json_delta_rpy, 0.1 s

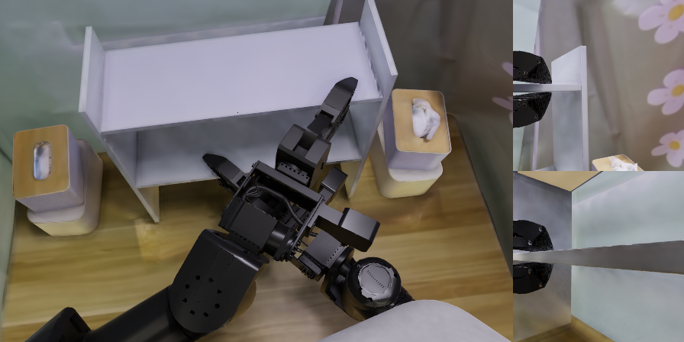R 509 75 184, 74 67 -3, -2 -3 -100, 10. L 513 -147 361, 77 -64 -1, -2 0 -100, 9. Camera 153 35 886, 42 -5 -91, -13 -99 0

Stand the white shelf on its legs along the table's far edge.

{"right": {"position": {"x": -0.1, "y": 0.0, "z": 0.4}, "rotation": {"roll": -0.2, "pitch": -0.1, "yaw": 0.3}, "grip": 0.00}, "left": {"position": {"x": -0.1, "y": 0.5, "z": 0.9}, "grip": 0.00}}
